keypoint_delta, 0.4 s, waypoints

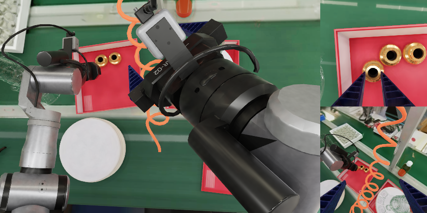R -50 408 149, -55 57 61, 74 0 67, 103. L -328 825 231, -3 92 39, 100 0 9, 31. Camera 852, -10 99 12, 99 10 0

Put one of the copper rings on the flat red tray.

R500500500500500500500500500 L501435501489499499509499500
